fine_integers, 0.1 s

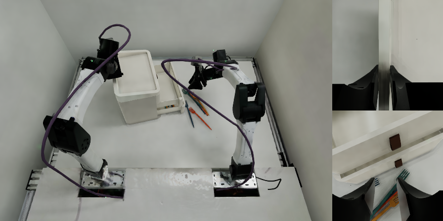R 464 -116 125, 9 88 -47, 98 -16 -10, 33. L 415 254 262, 69 18 -70, 25 -97 0, 15. Camera -175 12 950, 50 0 -87, 1 -100 0
46362,-11578,12508,-17194,-13818,-9347,3343,41490,25407,26210,-27845,-3577,-11669,1543

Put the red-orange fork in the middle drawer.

43454,-12189,12154,-19349,-13347,-9066,3390,41554,25330,25630,-27979,-3595,-11329,0
